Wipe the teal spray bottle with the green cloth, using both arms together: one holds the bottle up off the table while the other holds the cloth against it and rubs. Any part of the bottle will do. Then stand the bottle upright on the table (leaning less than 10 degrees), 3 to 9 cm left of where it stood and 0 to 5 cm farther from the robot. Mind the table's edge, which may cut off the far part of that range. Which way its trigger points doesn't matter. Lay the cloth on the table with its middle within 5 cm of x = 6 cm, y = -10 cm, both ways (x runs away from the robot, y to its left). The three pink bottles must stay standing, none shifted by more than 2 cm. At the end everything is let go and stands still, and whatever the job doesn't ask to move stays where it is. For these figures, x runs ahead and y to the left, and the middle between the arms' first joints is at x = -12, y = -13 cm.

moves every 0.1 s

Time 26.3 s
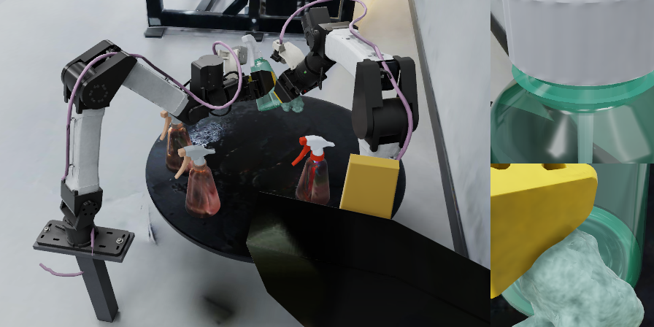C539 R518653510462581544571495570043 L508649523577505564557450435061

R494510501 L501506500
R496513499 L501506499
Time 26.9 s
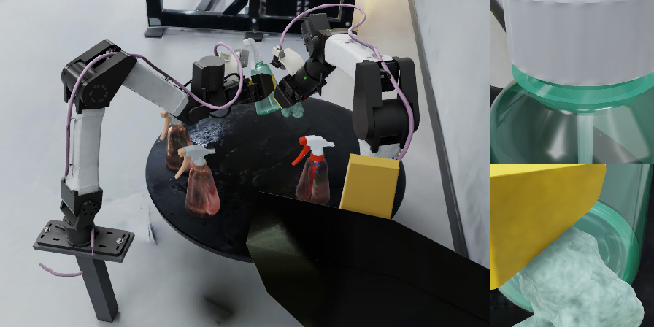C539 R519656509462581544572496570043 L508652523577509563559450436061

R502516492 L501494500
R501513493 L500494501
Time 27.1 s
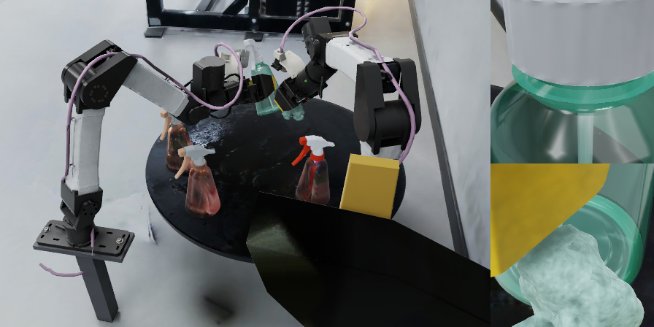C539 R519657508462581544572496570043 L508652523577510563558450436061

R498509497 L500494501
R497505499 L500494501
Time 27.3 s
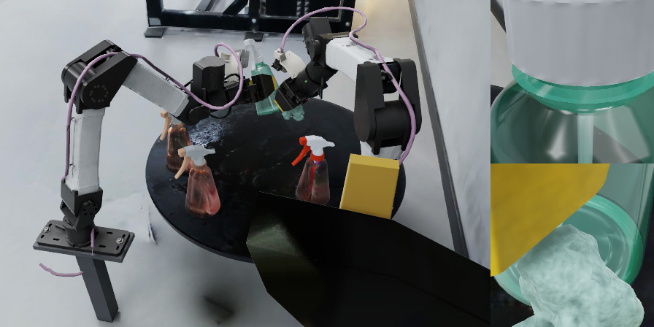C539 R519657508462581544572496570043 L508652523577510563558450436061

R494501502 L500494501
R492497505 L500494501
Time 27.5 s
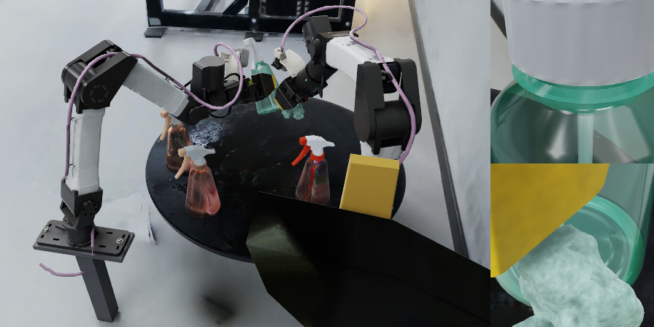C539 R519656509461580545572495570043 L509651523577508563558450435061

R491496507 L499496501
R491501506496500499500
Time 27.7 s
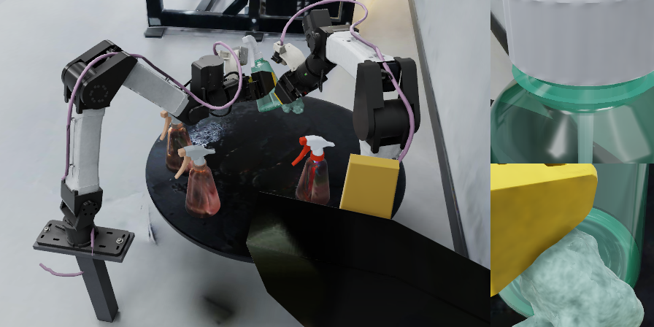C539 R519653510461580545572495570043 L509649523577505563557450435061

R491506504496500499500 L499504500
R492507503497500500500 L500505500
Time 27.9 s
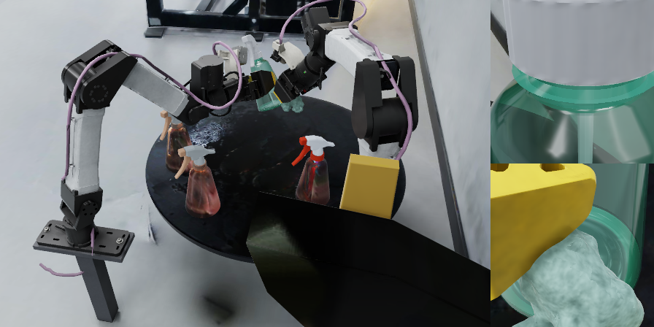C539 R518653510462581544572495570043 L508649523577505564557450435061

R494510501 L501505499
R496513499 L501505499
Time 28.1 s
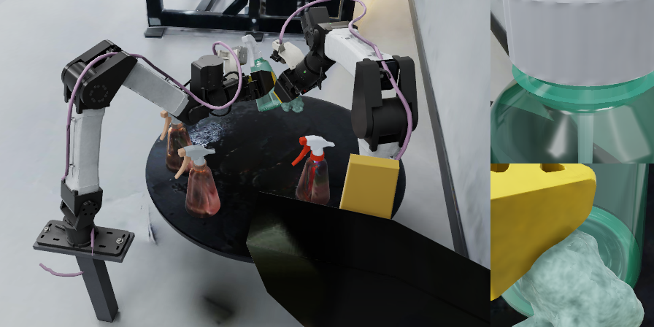C539 R518653510462581544572495570043 L508649523577505564557450435061

R498518496 L500505499
R501522493 L500505499
